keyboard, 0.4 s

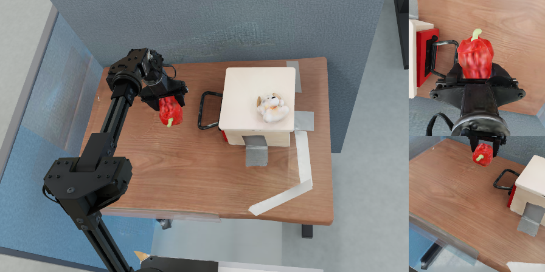R -218 644 408, 1 100 -2, -99 0 -10, 44. Camera 770, -19 88 44, 98 21 0

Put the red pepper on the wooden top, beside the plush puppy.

> d54 r13 w12 q3 x44
